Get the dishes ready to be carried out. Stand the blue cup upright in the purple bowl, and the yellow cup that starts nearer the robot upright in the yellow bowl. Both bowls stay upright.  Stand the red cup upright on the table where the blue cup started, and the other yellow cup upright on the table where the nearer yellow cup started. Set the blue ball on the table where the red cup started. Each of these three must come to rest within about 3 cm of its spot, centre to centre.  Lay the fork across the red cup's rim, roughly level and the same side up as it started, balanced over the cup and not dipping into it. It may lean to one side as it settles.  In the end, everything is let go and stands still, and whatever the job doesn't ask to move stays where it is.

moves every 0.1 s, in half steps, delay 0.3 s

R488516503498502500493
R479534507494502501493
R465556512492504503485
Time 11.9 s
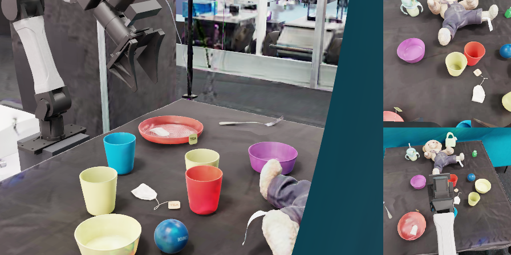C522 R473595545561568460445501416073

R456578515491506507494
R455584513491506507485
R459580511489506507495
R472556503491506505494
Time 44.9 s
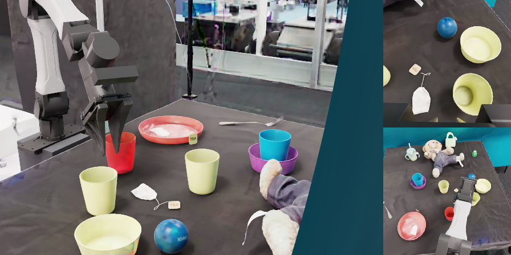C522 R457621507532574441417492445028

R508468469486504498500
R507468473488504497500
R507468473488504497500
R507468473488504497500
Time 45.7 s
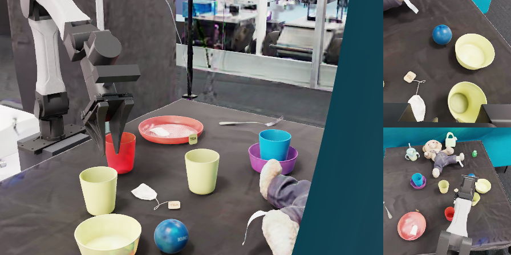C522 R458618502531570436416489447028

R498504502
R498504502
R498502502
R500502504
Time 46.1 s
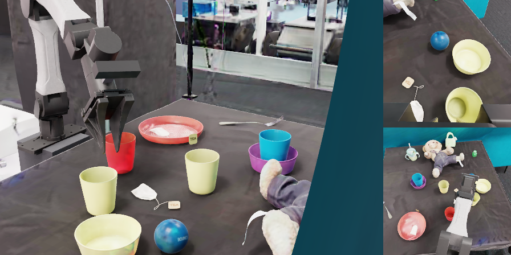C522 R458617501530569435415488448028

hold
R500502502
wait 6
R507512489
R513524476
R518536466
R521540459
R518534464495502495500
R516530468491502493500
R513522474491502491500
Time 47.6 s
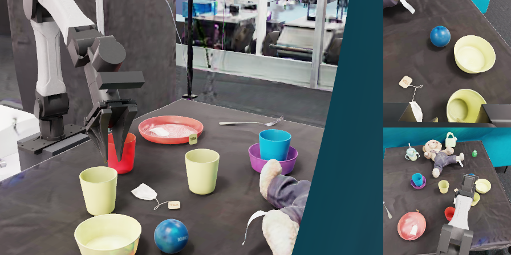C522 R459624499528573438416487447028

R510528481493500493500
R503528492495500495500
R496528500
R494522503
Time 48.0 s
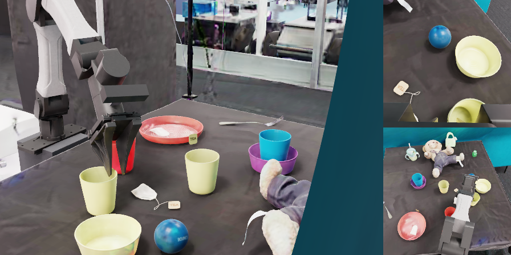C522 R462627495530570435416488448028

R494516503
R494516503
R493518505
R495514505
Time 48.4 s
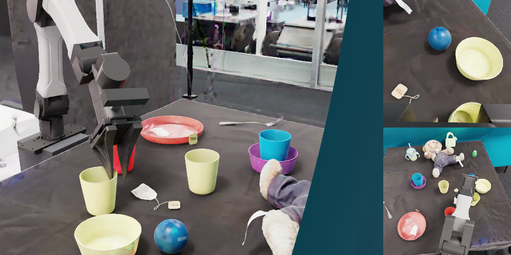C522 R462629494530569434415488448028

R498506502
R502500500500500498472
R502500500500500498472
R502502502502500500486
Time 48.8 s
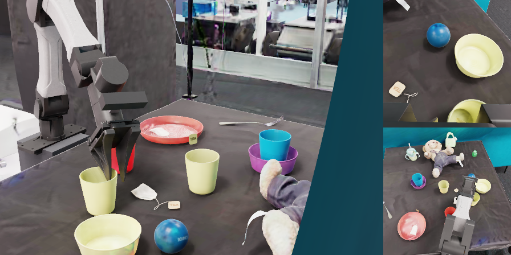C522 R461631494530570435415488448028

R500502504502500500495
R500502504502500500495
R500502504502500500495
R500480504
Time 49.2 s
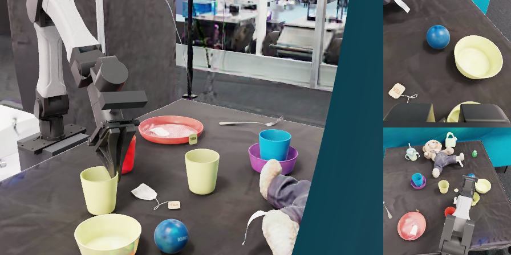C522 R461630494530569434415488449005

R500460504
R500438504
R500418502
R502422500
R498436502
R495452507
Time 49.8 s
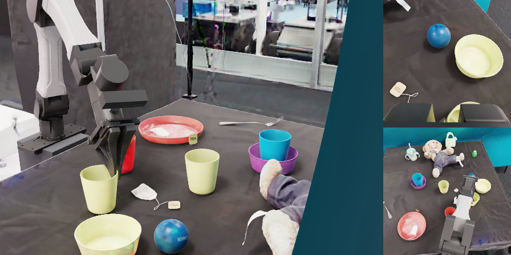C522 R462628494530571436415488448005

R497458506
R498456502
R500454500
R502456498494500497495
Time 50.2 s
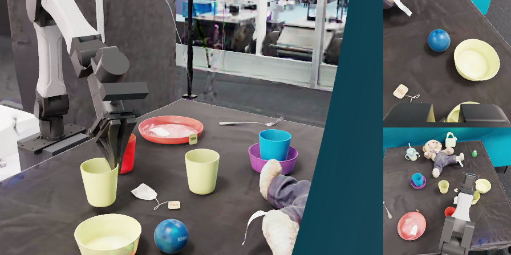C522 R461626495529572437416488448005

R502466496494500497495
R500486498
hold
R498510502
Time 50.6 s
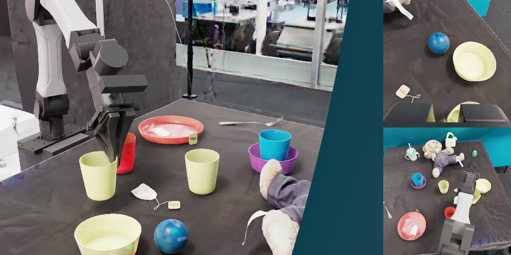C522 R462620494531569434415488448005

R498510502
R500508500
R500508500
R500508500
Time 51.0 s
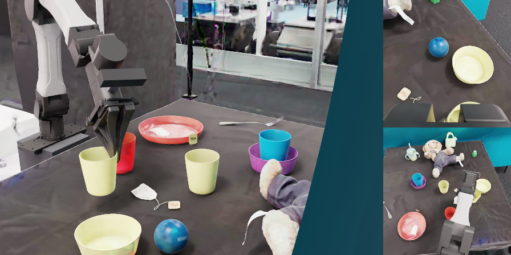C522 R462619494531569434415488448005

R500508500
R500508500
R500508500
R500508500
R500508500
R500508500
R500508500
R500508500
R500508500
R500506500
R500506500
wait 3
R504488481500502500495
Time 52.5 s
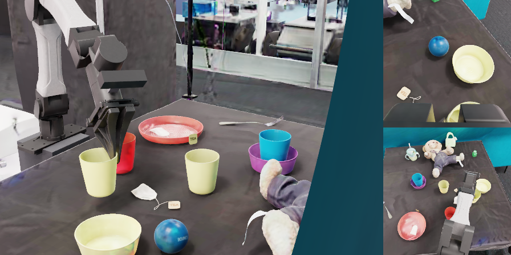C522 R462620494530569435415488448005

R510474463
R515458442500504500495
R516438428
R513438426498506498495
R510448430
R511464436504504503495
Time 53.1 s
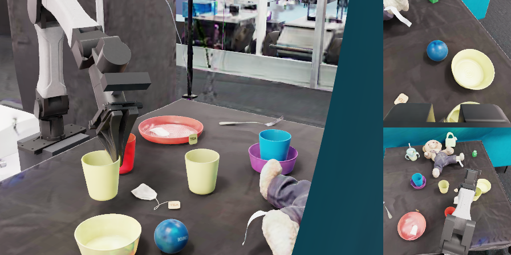C522 R465617487529569434415488449005

R509476437507502505495
R509486437507502505495
R508492435506502503495
R507508437506502503495
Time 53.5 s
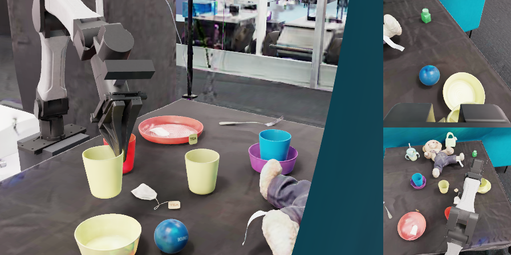C522 R469609473528567432413488452005

R507520441506502503495
R505540457506502503495
R502552470506500503495
R499556488506500503495
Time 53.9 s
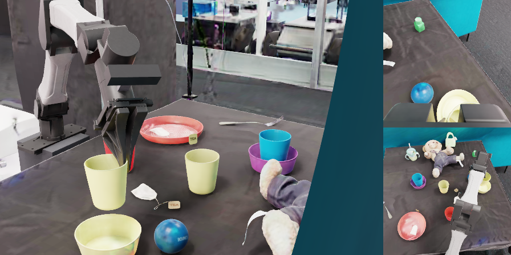C522 R472610460527567431412488455005

R497548492
R497528494
R499524492
R503510488491500495495
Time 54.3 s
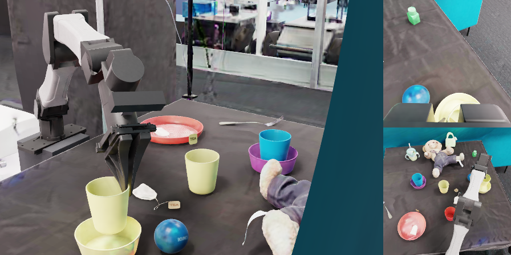C522 R472620458524571434412488455005

R504504483489500493495
R504500485489498495495
R504486483489498493495
R504482483489500493495
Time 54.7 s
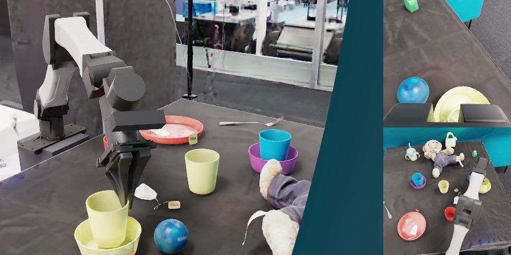C522 R471628459523574436412488454005

R503488488491500495495
R501494490491500495495
R499500492494500497495
R498498496
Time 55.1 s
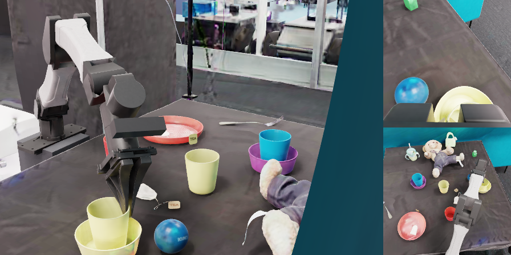C522 R472630458524572435412488454005

R496500498
R496500500
R494500501
R494500501
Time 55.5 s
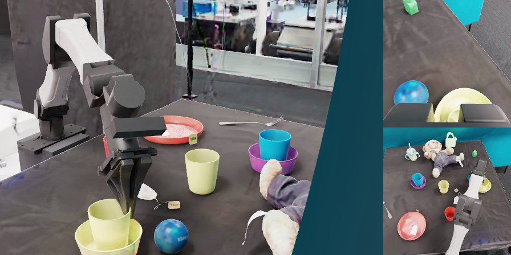C522 R472630457525570433412488455005

R494500501
R494500501
R494500503
R494500503500500500523
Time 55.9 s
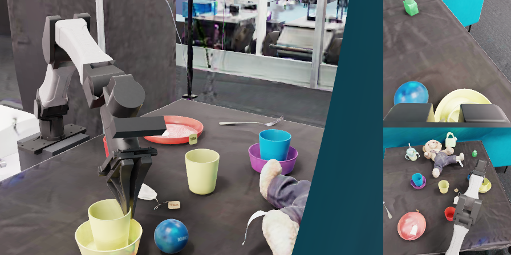C522 R472630457525570433412488455005

R494500501502500500523
R494500501502500500521
R500490498
R504490500
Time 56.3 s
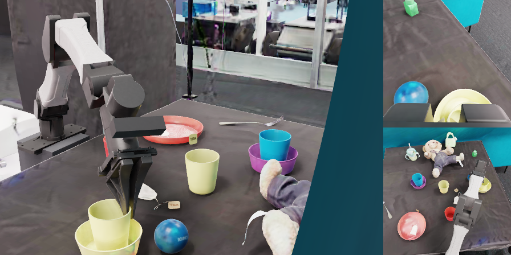C522 R472631457525570433412488455028

R508490501
R508490501
R506490501
R504490500
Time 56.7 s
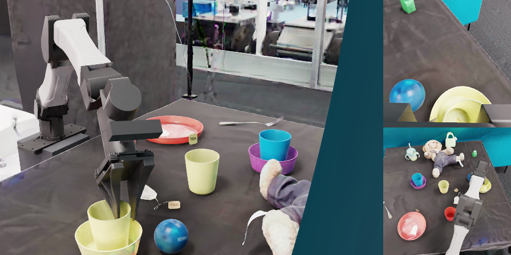C522 R471631457525570433411488455028

R504488498
R504488498
R504490498
R500496498
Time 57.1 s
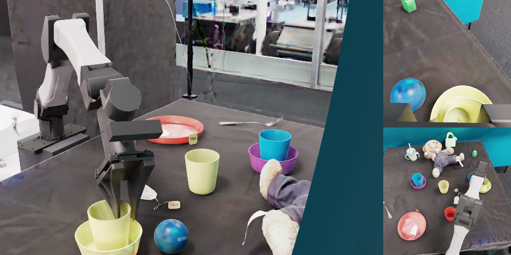C522 R471631457525571434411488455028

hold
hold
R500472500
R500446500
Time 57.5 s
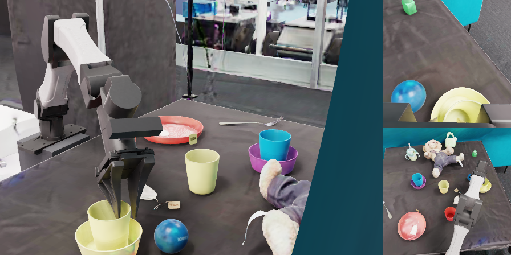C522 R471630457525570433411489455028

R502408502
R500390504
R510418535504494503500
R520462564509488507500
R527522593518484512500
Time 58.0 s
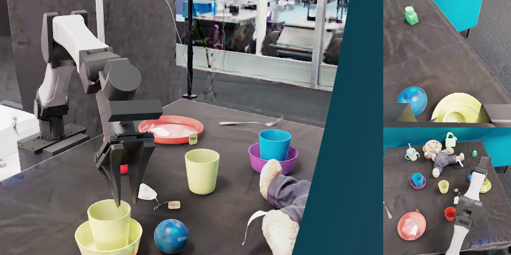C522 R472615455526567430411489455028

R535536607515480510500
R538526602509480507500
R539506588502480502500
R545488571494482497500
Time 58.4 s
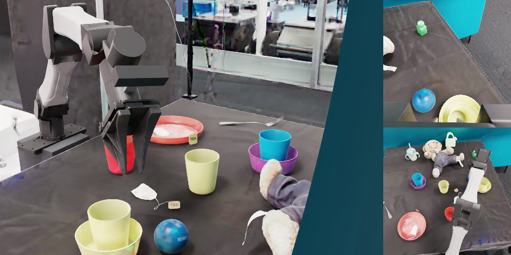C522 R476611464529570435415488449028

R548482565491482493500
R550484567489482493500
R550488567491482493500
R550492569491482493500
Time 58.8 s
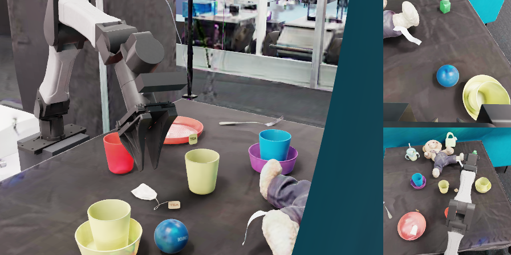C522 R481615480532575442421488440028

R548494567491482493500
R548494567493482493500
R548494569493482493500
R548494569493484493500
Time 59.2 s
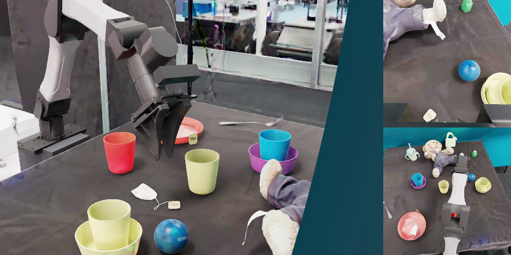C522 R488616493538575446427488433028

R547496571493484493500
R547498571493484493500
R544498567493486493500
R531496543495492493500
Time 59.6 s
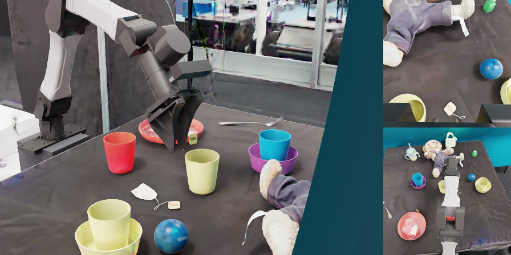C522 R495617505543575450435488425028

R526494535495494493500
R522494532495496493500
R520496534495496493500
R522496534495496493500
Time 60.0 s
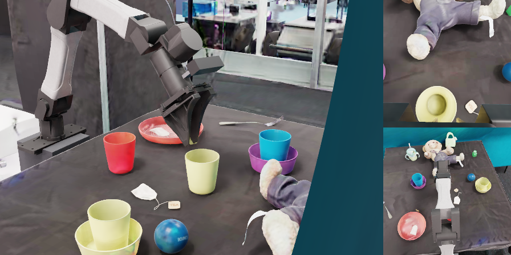C522 R501618515547576455442488419028

R521494528495498493500
R516492518495500491500
R512492515495502493500
R512494513495502493500
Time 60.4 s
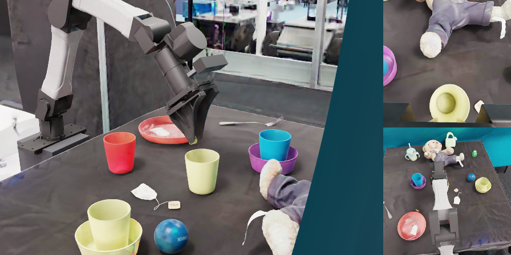C522 R503618521549576457446488417028

R512494515495502493500
R512494515495502493500
R509494511495502493500
R506492503495504493500
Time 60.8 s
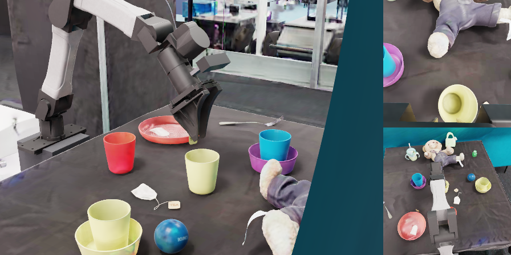C522 R505619524550576459448488415028

R504492500495506493500
R502492498495506493500
R502492498495506493500
R502492498495506493500
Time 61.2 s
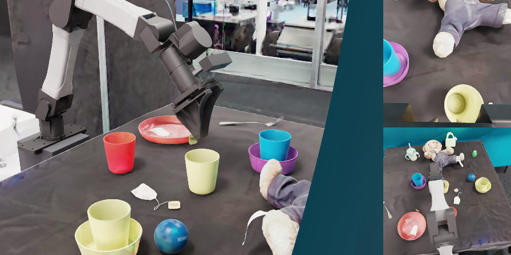C522 R506619525551576459449489415028

R502492496495504495500
R503492496495504495500
R503496496
hold
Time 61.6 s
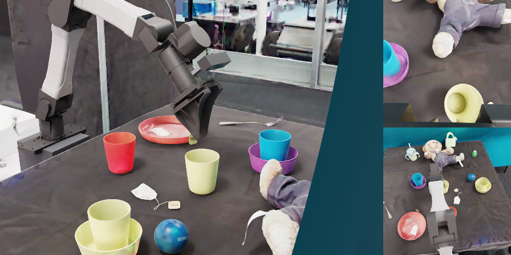C522 R505618526552575458448489416028

hold
hold
R498504502
R498504502
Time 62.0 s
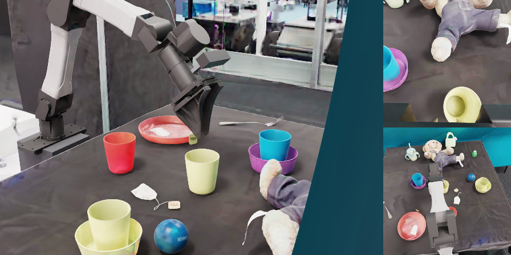C522 R506617525553573456446488417028

R498504502
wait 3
R515518492
R532534482
R540554479
R543574475
R536574480
R530566482
R521546487
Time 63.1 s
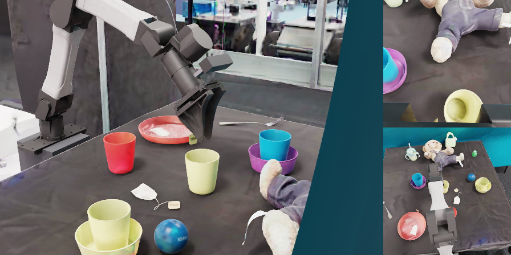C522 R509623524552573456446488416028

R513540492
R509536495
R505536495
R504538498503498506500
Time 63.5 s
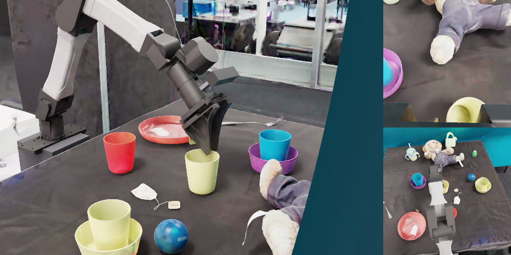C522 R511626522554572455446488417028

R504540498503498506500
R502536500505498507500
R500522500503498506500
R500506500500498502472
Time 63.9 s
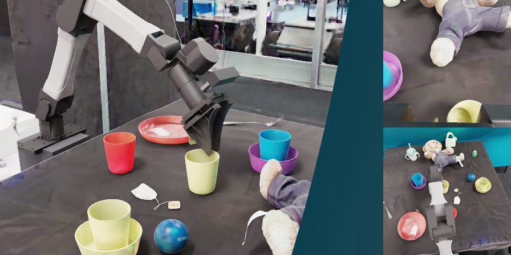C522 R512628521554572455446488417028

R500492500500498500472
R500492500500498498486
R500492500500498498495
R500492500500500498495
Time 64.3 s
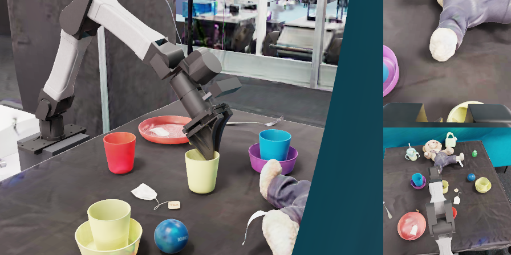C522 R512632522552574456446488416006

R500492498500500498495
R500470498
R500450500
R500428500
R500412500
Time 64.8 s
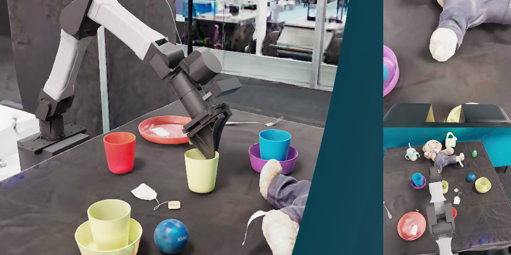C522 R512632522552574456446488416006

R498424500
R495444505
R489460507
R491468507
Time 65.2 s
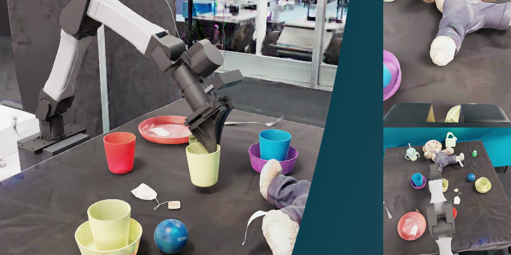C522 R514625521552573456446488416005

R492464503
R496462502
R498462500
R502468500
